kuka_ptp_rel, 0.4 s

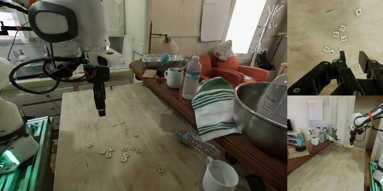R joints -12 -30 -13 -153 -9 125 -8, 335 -161 201, 0 -2 -100, 19 98 -2, 30. Camera 283 -593 477, 39 80 -46, 90 -43 3

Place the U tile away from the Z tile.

PTP_REL {A1 -0.95, A2 12.09, A3 -1.36, A4 -5.65, A5 1.84, A6 17.01, A7 8.54}
GRIP(29.6)
